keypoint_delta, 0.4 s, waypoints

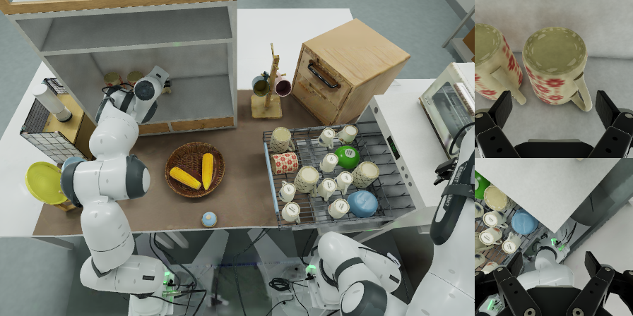R 591 659 254, 0 100 -1, 72 -1 -70, 88. L -388 896 904, -17 65 74, 98 3 21, 88. Camera 1090, 0 87 49, 100 0 0

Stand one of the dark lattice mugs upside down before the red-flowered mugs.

R500500500497500503504500497 L611476347502498502502504501
